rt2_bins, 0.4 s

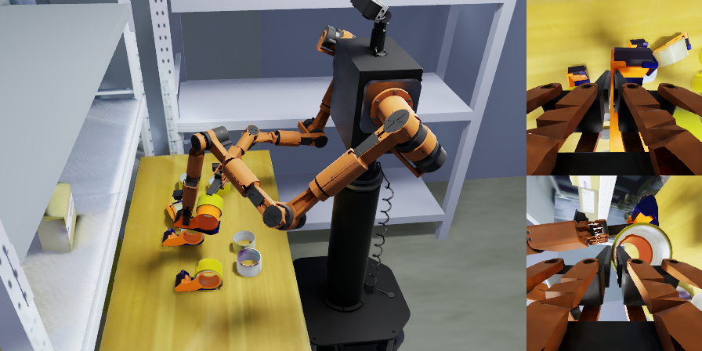R 512 51 249, 50 84 -22, -1 -24 -97, 6. L 595 120 195, 19 -16 -97, -18 -98 12, 4. Camera 478 1312 1173, -9 -82 -56, -99 11 0

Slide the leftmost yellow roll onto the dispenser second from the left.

0 132 139 126 145 123 130 255 128 128 128 128 128 128 255
